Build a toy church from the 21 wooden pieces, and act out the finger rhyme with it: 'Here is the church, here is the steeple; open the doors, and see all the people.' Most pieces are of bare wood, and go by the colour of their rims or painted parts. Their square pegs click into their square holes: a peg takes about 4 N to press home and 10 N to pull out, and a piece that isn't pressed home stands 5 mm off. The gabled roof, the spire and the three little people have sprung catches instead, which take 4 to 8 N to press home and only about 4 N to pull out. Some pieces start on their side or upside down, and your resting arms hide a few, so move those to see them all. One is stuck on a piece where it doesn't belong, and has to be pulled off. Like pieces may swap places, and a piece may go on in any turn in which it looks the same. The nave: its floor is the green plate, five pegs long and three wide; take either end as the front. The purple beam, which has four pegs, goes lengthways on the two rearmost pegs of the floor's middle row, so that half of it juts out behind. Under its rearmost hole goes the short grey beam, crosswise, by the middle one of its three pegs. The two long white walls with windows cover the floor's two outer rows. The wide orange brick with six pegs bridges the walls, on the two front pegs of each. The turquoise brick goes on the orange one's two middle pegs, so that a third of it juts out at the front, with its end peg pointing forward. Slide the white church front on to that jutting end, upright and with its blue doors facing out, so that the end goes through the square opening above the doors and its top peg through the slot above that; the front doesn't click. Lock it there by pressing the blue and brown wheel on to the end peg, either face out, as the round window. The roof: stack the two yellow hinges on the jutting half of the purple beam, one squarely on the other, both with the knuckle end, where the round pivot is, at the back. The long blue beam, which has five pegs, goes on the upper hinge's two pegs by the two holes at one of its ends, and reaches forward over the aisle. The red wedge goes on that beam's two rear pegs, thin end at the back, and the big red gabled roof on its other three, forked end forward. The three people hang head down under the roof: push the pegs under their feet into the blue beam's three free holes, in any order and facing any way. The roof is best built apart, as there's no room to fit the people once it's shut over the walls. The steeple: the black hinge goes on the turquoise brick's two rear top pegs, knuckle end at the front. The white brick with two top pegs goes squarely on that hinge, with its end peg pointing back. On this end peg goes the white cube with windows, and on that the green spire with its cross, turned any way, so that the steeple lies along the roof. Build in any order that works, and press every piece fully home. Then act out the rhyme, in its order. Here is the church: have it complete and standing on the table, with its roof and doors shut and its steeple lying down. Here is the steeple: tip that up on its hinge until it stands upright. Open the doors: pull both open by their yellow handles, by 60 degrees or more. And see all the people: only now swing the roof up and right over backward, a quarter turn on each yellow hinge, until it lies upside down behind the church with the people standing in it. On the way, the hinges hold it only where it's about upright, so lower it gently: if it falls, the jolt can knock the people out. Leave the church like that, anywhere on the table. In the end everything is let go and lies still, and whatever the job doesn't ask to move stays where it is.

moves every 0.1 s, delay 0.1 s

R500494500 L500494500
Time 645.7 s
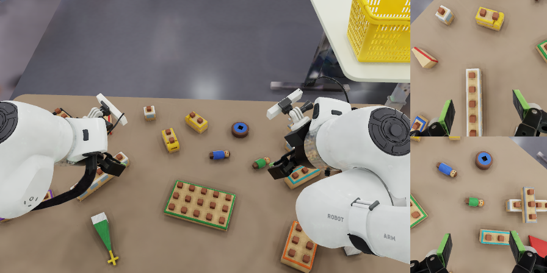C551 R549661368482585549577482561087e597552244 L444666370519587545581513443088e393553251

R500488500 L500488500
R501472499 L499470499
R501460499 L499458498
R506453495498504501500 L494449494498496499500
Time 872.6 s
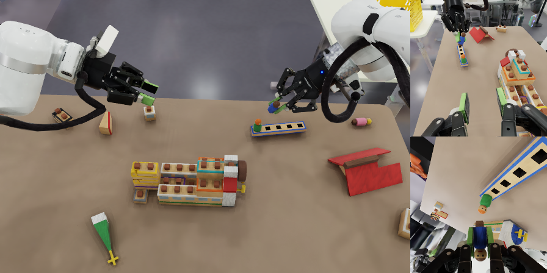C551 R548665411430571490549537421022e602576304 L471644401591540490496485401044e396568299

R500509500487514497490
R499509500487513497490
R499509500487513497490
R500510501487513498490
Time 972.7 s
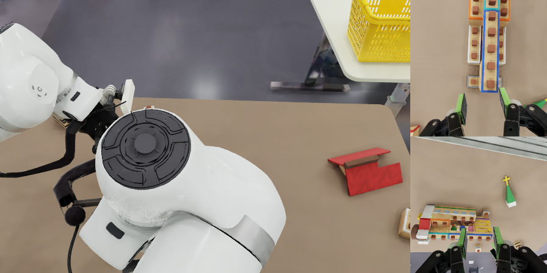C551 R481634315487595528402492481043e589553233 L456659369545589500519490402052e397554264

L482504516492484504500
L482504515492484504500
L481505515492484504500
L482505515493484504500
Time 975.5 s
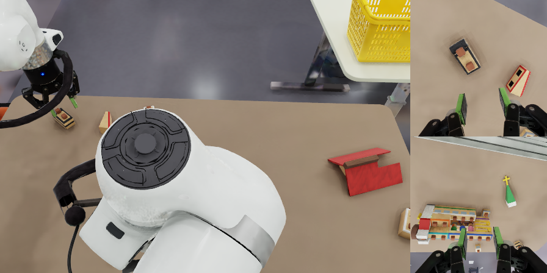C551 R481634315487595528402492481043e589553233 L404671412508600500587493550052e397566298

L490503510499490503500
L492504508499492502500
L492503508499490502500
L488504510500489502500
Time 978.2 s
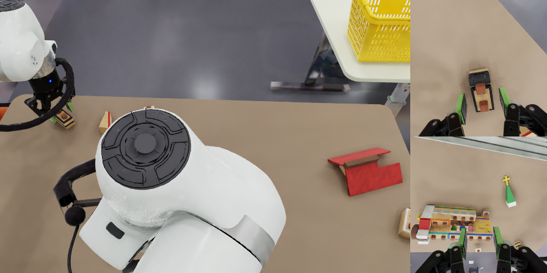C551 R481634315487595528402492481043e589553233 L394686420500600500565500576052e399575308

L500506500
L501505500
L501507500
L501508500
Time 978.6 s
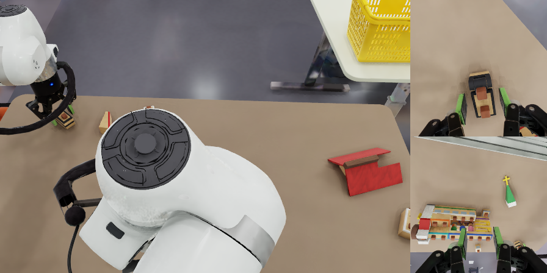C551 R481634315487595528402492481043e589553233 L394688420500600500565500576052e399576309

L500507501
L500504501
hold
hold
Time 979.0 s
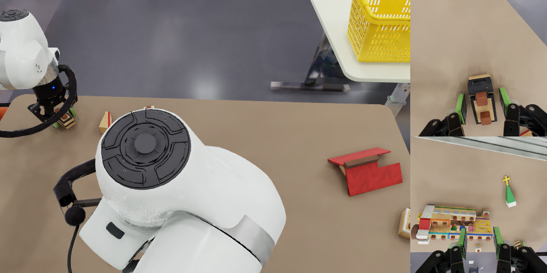C551 R481634315487595528402492481043e589553233 L394691420500600500565500576052e399577310

hold
hold
hold
hold
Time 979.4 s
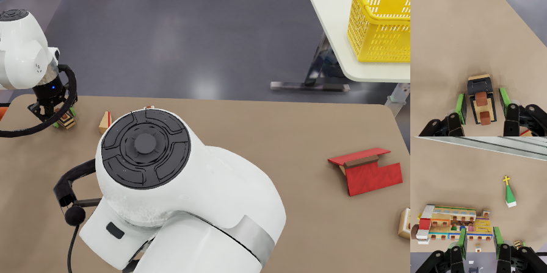C551 R481634315487595528402492481043e589553233 L394691420500600500565500576052e399577310

R504501502499501500490 L500499499500500500460
R507501503499502500490 L500499499500499500460
R514503507498505502492 L500499499500500500460
R518505508497506503500 L500500499500500500461
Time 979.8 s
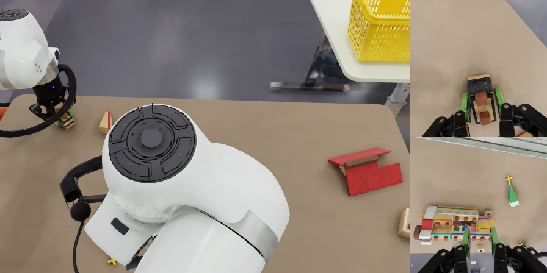C551 R483635316488595527402492482033e589553233 L394690420500600500565500576039e399577310

R523507512497507503500 L500500499500500500469
R523507513497507503500 L500500499500499500469
R524506513497508503500 L500496500500500500469
R525506513497508503500 L500491500
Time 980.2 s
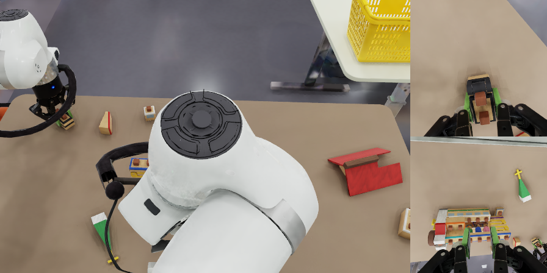C551 R493637321487596524401488495034e592554230 L394690420500600500564500576032e399576310

R524507513497507503500 L504478498500503500490
R523507513497507503500 L508469496500505500490
R521506512497507503500 L515466493500508501490
R519505510497506502500 L518471491499511501490
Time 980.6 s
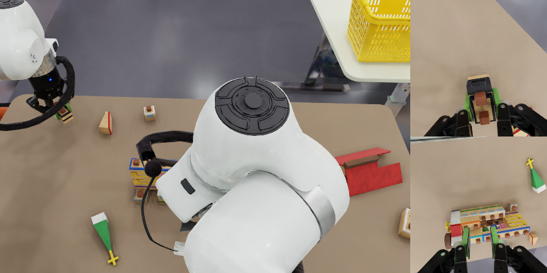C551 R503640326486597522401484507034e594554228 L397681419500600500569499573032e399573306

R515504507498504502500 L517478491499511500490
R515504508498504502500 L517476491500511500490
R516503509498505502500 L517474490500512500490
R516504509498505502500 L521474488500512500490
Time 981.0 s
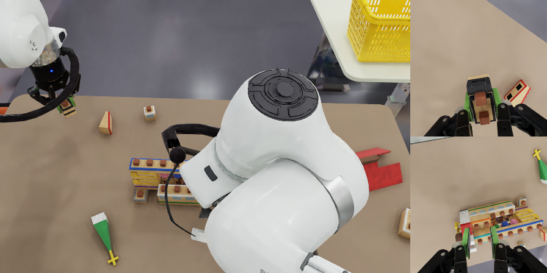C551 R509642329485597520403482513034e595554227 L403672416500600500578500562032e399569301

R516504509498505502500 L520475490500512500490
R516504508498505502500 L519475490500512501490
R516504509498505501500 L520474490500512501490
R516505509498505502500 L520474489500513500490
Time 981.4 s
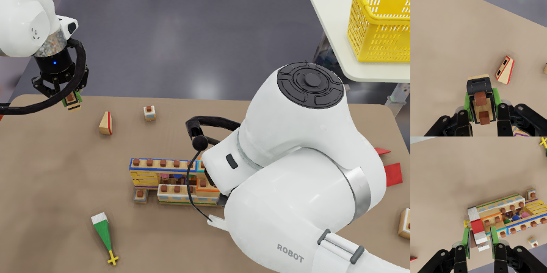C551 R517644333484597518405480522034e596554227 L413659411500600500590500545032e400565294

R517505510497506502500 L520475490500513500490
R516504509498505502500 L518479491500511500490
R518504510498506501500 L521482490500513501490
R521506511497507502500 L523486488500516500490
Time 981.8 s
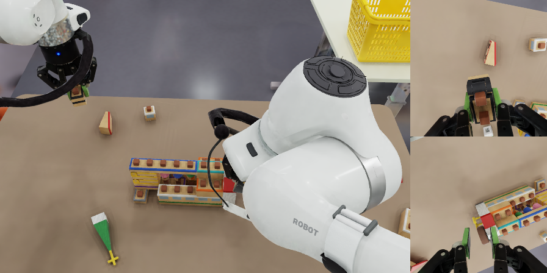C551 R524646337483597516407479531034e596554228 L421650406500600500596500527032e400562289

R526507514496508502500e503498507 L527492487500516500490
R525506514496508502500 L526497487500516500490
R522506513496508502500 L524502488500516501490
R523506513497507501500 L525501488500515500490
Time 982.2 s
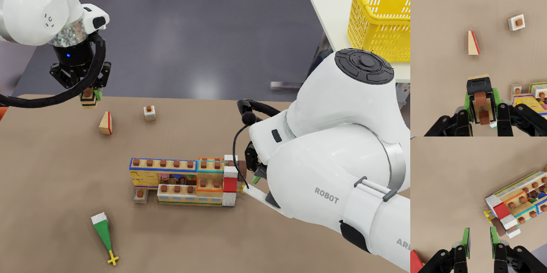C551 R534648342482598513412478543034e597553230 L432647401500600500600500503032e402560286

R524507514497507502500 L525499488500515500490
R523507514496508502500 L525499488500516500490
R523507514496508502500 L525500488501516500490
R523506514496507501500 L525501488501515500490
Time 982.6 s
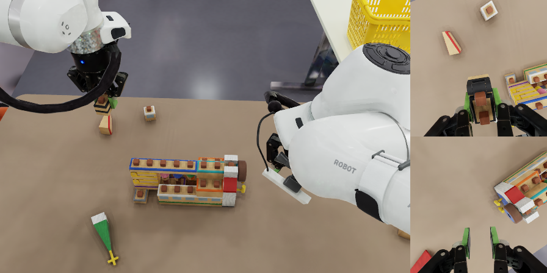C551 R543651346481598511417478552034e597553232 L441647396500600500598500483032e403560284

R523505514496507501500 L524500488501515500490
R523505514496508501500 L524500489500516500490
R523506514497508501500 L525500489500516500490
R523506514497508501500 L525500488500515500490
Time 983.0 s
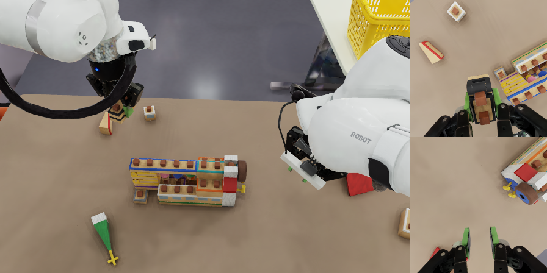C551 R555654352481598507425480563034e596552237 L453647390500600500590500457032e404559281

R523506514496508502500 L525500487500515500490
R524505515496507502500 L525499488500516500490
R523505514496507501500 L524500488500516500490
R522505514496507501500 L524500489500515500490
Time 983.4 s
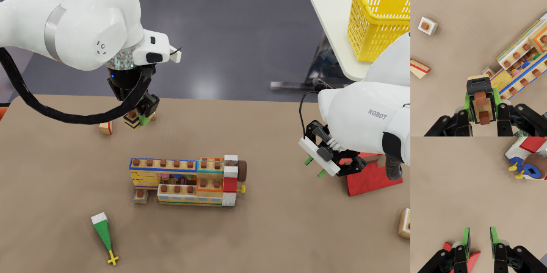C551 R565656357479598504433482572034e596552243 L464647384501600500578499437032e406559280

R523506514496508501500 L525500489500515500490
R525506515496508501500 L526500489501516500490
R524506514496507500500 L526501489501516500490
R522505514496507500500 L525501489500515500490
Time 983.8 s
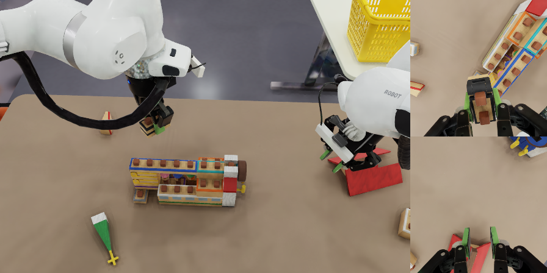C551 R575659362478598502442486580034e597552249 L474647378501600500561500421032e408559280

R523505514496508500500 L525503490500515500490
R524506514496508501500 L526503491500515500490
R524506514496507501500 L526503490500515501490
R523506514496507500500 L526503490500516500490
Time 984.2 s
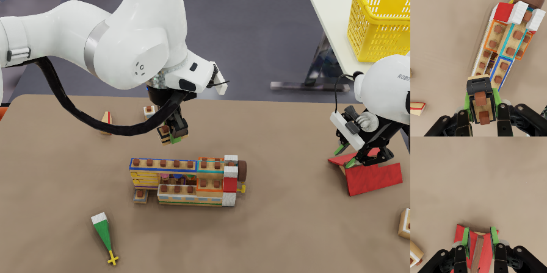C551 R585661367477597499452490587034e598552256 L485648372501600500542500409032e411559280

R523505514496507500500 L525503489500516500490
R522505514496507500500 L525503489500515500490
R523505514496507500500 L526504490501515500490
R522506514497507500500 L526504491501515500490
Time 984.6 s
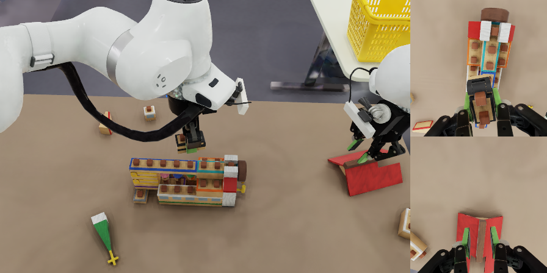C551 R594664372476597496461495592034e599554264 L495649367501600500519500402032e413561281

R513503509498504500500 L516503496500509500490
R510503507498504500500 L513503497500507500490
R510504506498504500500 L512505497500508500490
R513505508498504500500 L514506494500508500490
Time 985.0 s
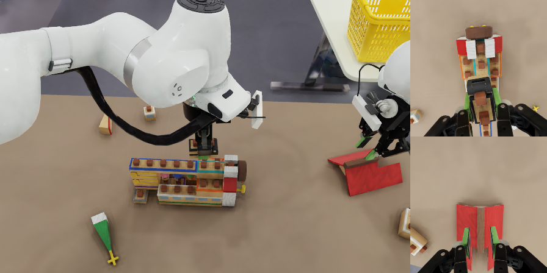C551 R600666375476597494468498595034e601555269 L502651364501600500504500400032e416562282

R509506506 L510507497500505500490
R503504504499501500500 L504507501
R502504503499502500500 L504508501501501500490
R503504503 L504508500501502500490
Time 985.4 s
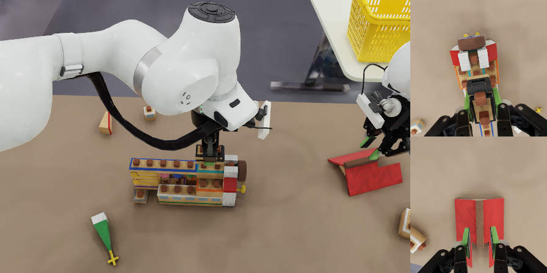C551 R603668376476597493471499596034e602556272 L505653362501600499498500400032e417563283

R503503504 L503506500
R502504502 L501506501
R500505502 L501507502
R500504502 L501506502
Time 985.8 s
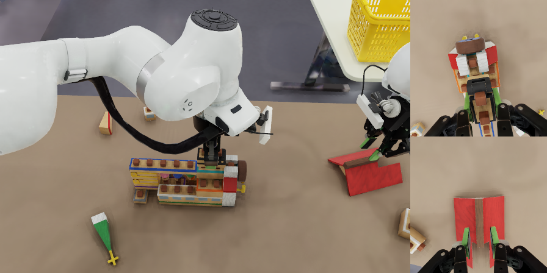C551 R604669377476597493472500596034e602556273 L506656361501600500496500400032e418563283

R500502502 L501503502
hold
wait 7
L499502502
L497503505
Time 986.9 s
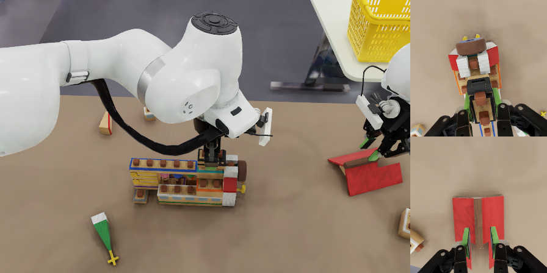C551 R604670377476597493472500596034e602557274 L506657362501600500496500400032e418563284

L497503504
L499501502
L500500500
hold
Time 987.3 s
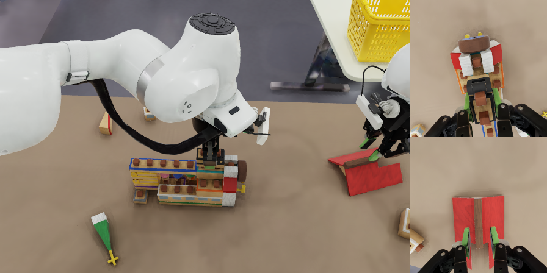C551 R604670377476597493472500596034e602557274 L505658363501600500497500400032e418564285

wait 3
L500501499
L500502499
L500503499
L501502500
L501503500
L501503500
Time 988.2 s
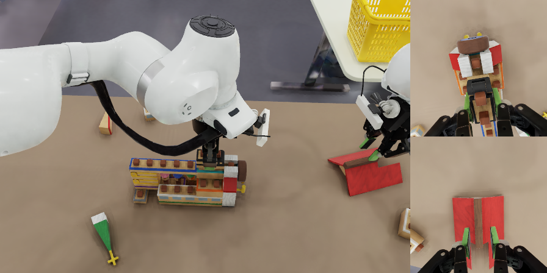C551 R604670377476597493472500596034e602557274 L505659363501600500496500400032e418564285

L500505500
L500506500
L500504500
hold
